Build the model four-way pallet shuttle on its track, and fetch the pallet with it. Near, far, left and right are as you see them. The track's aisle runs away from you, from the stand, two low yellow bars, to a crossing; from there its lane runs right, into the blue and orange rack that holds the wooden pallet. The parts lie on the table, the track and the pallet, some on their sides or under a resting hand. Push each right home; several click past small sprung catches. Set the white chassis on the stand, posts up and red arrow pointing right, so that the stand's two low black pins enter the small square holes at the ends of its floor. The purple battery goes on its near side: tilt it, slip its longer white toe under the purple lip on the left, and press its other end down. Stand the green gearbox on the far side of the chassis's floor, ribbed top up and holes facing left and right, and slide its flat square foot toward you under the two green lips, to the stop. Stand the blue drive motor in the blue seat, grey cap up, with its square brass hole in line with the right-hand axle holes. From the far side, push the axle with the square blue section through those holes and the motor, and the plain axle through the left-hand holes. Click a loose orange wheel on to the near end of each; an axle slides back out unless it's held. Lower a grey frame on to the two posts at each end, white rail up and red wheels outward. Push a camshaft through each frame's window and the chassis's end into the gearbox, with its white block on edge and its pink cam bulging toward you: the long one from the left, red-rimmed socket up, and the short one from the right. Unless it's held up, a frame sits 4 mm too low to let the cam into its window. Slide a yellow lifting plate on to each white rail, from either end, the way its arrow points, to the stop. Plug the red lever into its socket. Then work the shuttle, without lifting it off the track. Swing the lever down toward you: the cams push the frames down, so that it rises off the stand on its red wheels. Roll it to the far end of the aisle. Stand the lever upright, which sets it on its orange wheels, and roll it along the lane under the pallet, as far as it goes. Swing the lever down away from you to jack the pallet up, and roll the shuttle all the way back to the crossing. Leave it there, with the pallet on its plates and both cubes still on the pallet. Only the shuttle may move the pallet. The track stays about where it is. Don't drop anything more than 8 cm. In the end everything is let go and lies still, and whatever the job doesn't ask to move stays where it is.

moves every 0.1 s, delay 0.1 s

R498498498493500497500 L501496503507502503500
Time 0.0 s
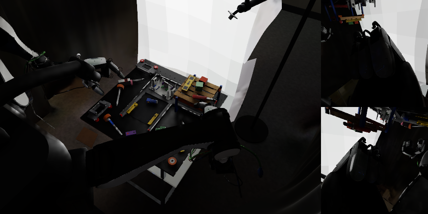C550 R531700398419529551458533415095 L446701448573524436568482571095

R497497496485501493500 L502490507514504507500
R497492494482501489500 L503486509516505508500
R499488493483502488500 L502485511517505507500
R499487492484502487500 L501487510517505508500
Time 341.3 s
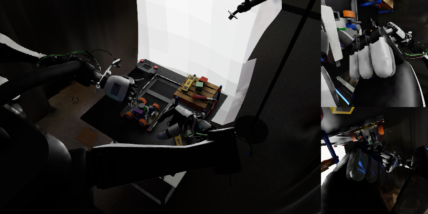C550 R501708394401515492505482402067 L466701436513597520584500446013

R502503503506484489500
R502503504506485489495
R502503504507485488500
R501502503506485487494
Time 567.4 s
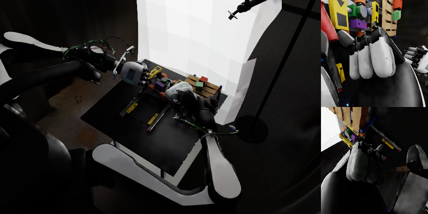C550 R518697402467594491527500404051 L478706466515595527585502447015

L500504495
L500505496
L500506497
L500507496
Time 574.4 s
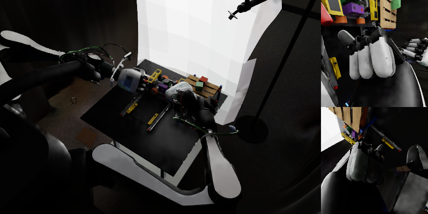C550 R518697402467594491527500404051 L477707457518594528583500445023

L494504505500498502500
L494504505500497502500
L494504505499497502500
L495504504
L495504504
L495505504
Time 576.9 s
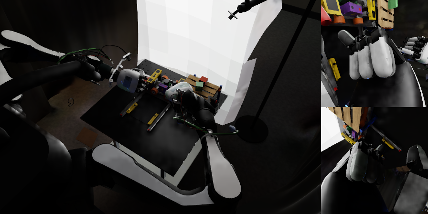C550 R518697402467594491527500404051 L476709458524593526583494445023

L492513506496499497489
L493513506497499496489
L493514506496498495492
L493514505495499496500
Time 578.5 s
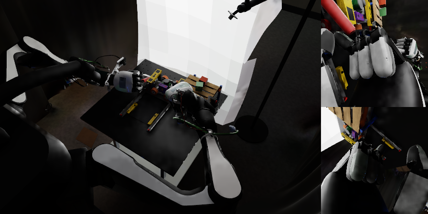C550 R518697402467594491527500404051 L476716463548587514577466446000

L497500507
L497499507
L496498507
L496498507
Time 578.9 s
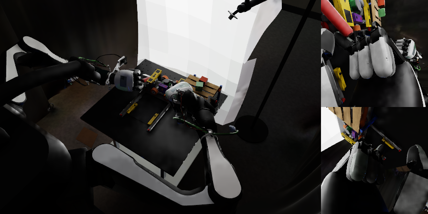C550 R518697402467594491527500404051 L478714463548586514577466446000

L496498508
L496497508
L496498507
L496498508
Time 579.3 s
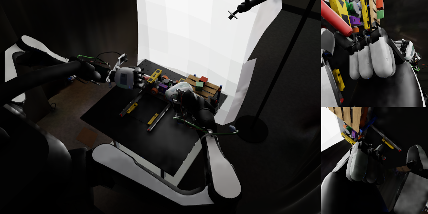C550 R518697402467594491527500404051 L478712465548586514577466446000

L497498507
L497498507
L497498508
L497498509
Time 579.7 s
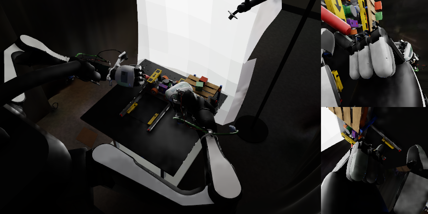C550 R518697402467594491527500404051 L479710465548587514577466446000

L497499508
L497499509
L497499510
L497499510
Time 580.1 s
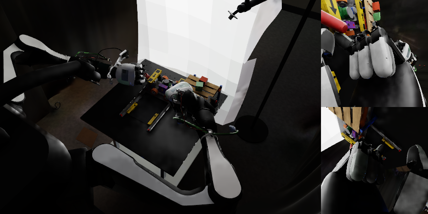C550 R518697402467594491527500404051 L480708466548587513576466445000

L497500510
L497500510
L497500510
L498500511
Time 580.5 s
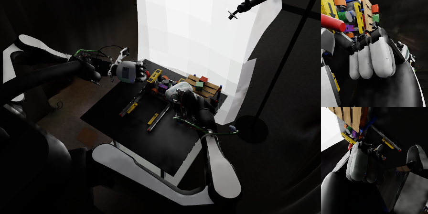C550 R518697402467594491527500404051 L480706468548587514577466445000

L499501511
L498501510
L499501510
L499501511
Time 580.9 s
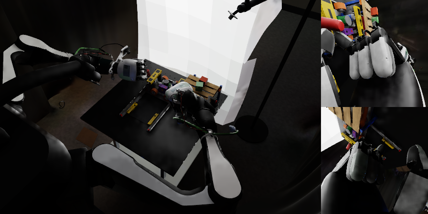C550 R518697402467594491527500404051 L482705470548587514577466445000

L499501510
L499501510
L499501511
L499501511
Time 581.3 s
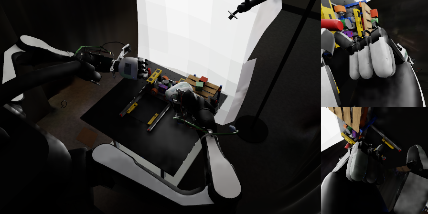C550 R518697402467594491527500404051 L483705472547587513577467445000

L499502511
L499502511
L499502511
L498503509
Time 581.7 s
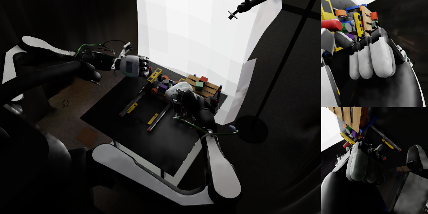C550 R518697402467594491527500404051 L484704474547587514577467445000

L497503507
L496504505
L496504505
L495504505
L495504505
L495504505
L495504505
L495504505
L496504505
L496503504
L497502503
L497502503
L497502503
L498502503
L498502503
L498501503
L498501503
L498502502
L498502502
L498502502
L498501502
L498501502
L498501502
L499501502
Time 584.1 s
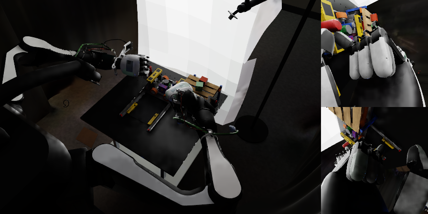C550 R518697402467594491527500404051 L484704475547587514577467446000

L499501502
L491501499
L483501496
L482499499505504503500
L486497502509509505500
L491498505512511506500
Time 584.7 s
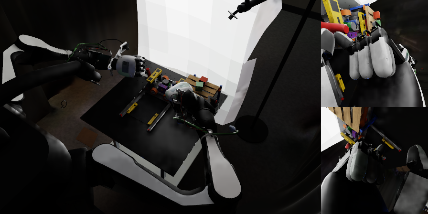C550 R518697402467594491527500404051 L478705475544588517576473440000

L494498508513510507500
L495501508513510507500
L498502506512511507500
L499505504512511507500
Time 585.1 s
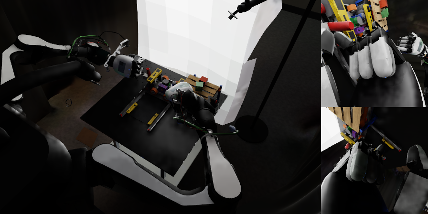C550 R518697402467594491527500404051 L475705478539588527568492427000

L500506504512511507500
L499508504512511507500
L500509504512511507500
L500511503511511507500
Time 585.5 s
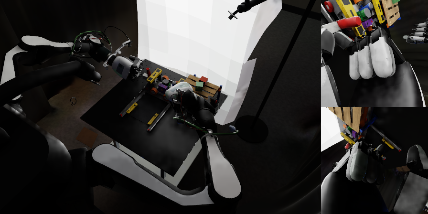C550 R518697402467594491527500404051 L474707481535586537557512419000

L500511502510510506500
L500509501507507505500
L500507501506506504500
L500506501505505503500
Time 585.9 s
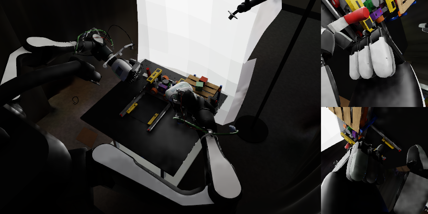C550 R518697402467594491527500404051 L473711482533584543547525416000

L499508501505505503500
L499508500505505503500
L499507499504505503500
L500504499502503502500
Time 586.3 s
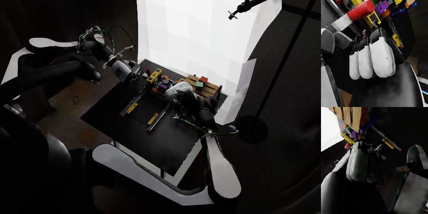C550 R518697402467594491527500404051 L473713483533582547541532415000

L501502499
L501501498
L501501498
L501501498
L501501498
L501501498
L501501498
hold
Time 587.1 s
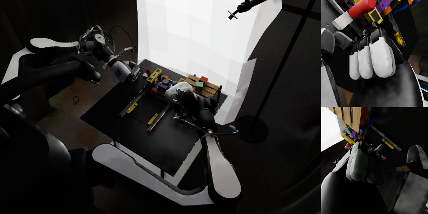C550 R518697402467594491527500404051 L473714483533582547540533415000

hold
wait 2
L501503501
L502505502
L503506503
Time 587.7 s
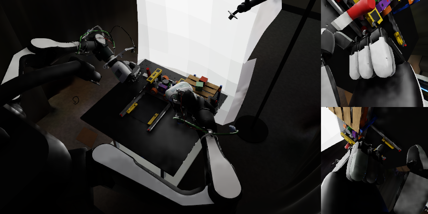C550 R518697402467594491527500404051 L473714483533582548540533415000

L503507502
L504508502501501500500
L504508502
L504508502
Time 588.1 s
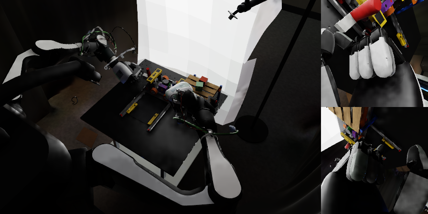C550 R518697402467594491527500404051 L474716484533581548539534415000

L503507502
L505505500
L507503497
L506502497
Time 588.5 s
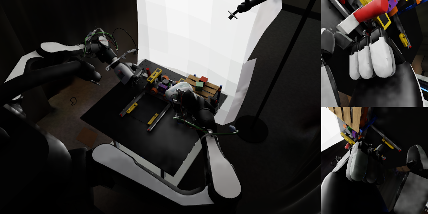C550 R518697402467594491527500404051 L476718484533581548539534415000

L506501496
L507501495
L507501495
L508500494
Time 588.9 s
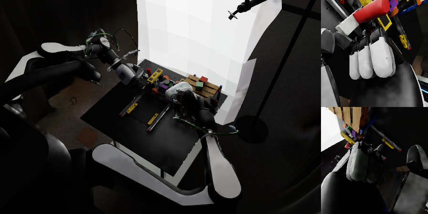C550 R518697402467594491527500404051 L477719484533581548540535415000

L508500494
L508500493
L509500493
L509500493
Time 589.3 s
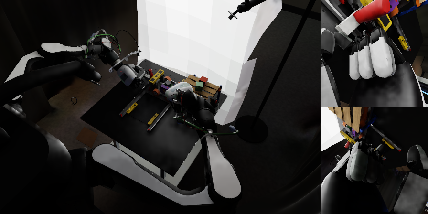C550 R518697402467594491527500404051 L479719482533581548540535415000

L508500494
L508500493
L509500493
L508500493
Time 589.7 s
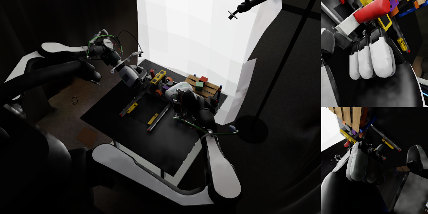C550 R518697402467594491527500404051 L482719481533581548540535415000

L508499493
L509499493
L508499494
L508500494
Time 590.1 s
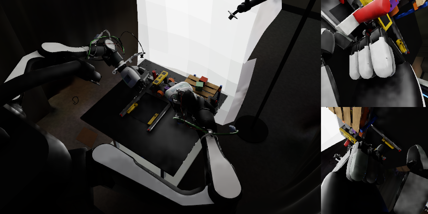C550 R518697402467594491527500404051 L484719480533581548539535415000

L509500493
L509500493
L509499493
L509499493
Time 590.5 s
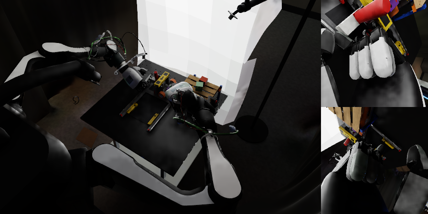C550 R518697402467594491527500404051 L486719478533581548540535415000

L508499493
L509500493
L509500493
L509500493
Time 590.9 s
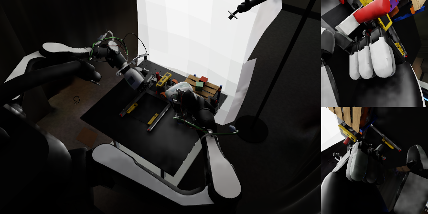C550 R518697402467594491527500404051 L488719477533581548540535415000

L509499493
L509500493
L508500493
L508500493
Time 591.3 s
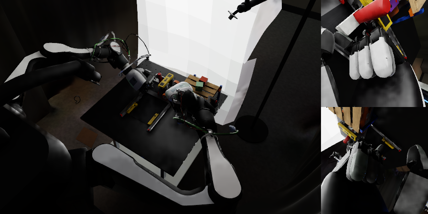C550 R518697402467594491527500404051 L490719476533581548540535415000

L509499493
L509499493
L509500492
L509500492
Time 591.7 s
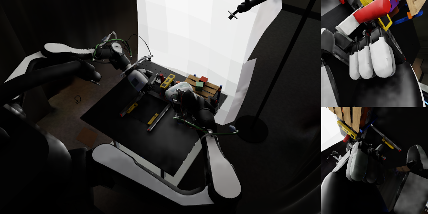C550 R518697402467594491527500404052 L493719474533581548540535415000

L508500493
L506499495
L503499496
L502499497
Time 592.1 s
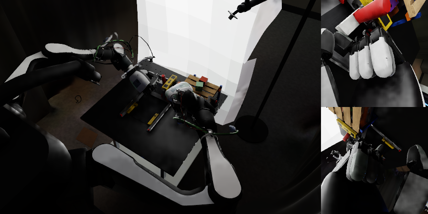C550 R518697402467594491527500404052 L494719473533581548539535415000

L502500497
L502500498
L502500498
L501500498
L502500497
L501500498
L501500498
L501500498
L501500498
L501500498
L501500498
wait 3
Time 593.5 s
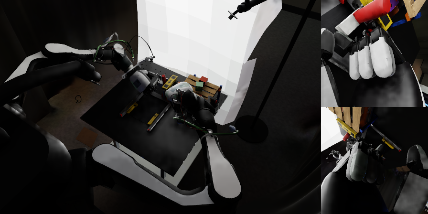C550 R518697402467594491527500404052 L494719473533581548539535415000

hold
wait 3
L503500498
L505500497
L506500496
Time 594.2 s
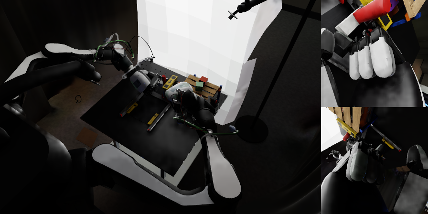C550 R518697402467594491527500404052 L495719472533581548540535415000

L508500495
L508500495
L507499495
L507499495
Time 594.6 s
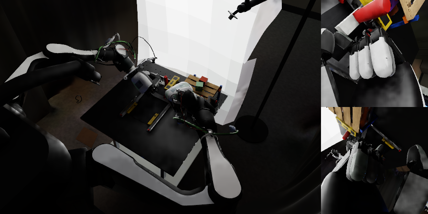C550 R518697402467594491527500404052 L497719470533581548540534415000

L508499496
L508500496
L508500496
L507500496
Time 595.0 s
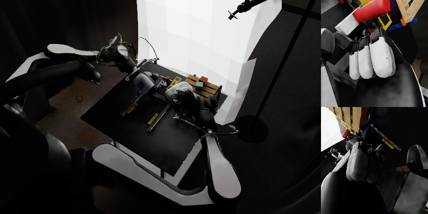C550 R518697402467594491527500404052 L500719469533581548539534415000

L506500497
L507499496
L508499495
L508500495
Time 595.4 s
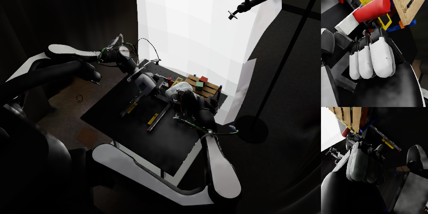C550 R518697402467594491527500404052 L501719468533581548539534415000

L508500495
L508500495
L507499496
L508499496
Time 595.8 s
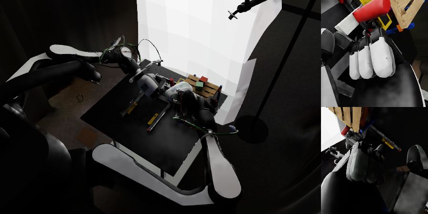C550 R518697402467594491527500404052 L504719466533581548539534415000

L508499496
L508500496
L507500496
L507500496
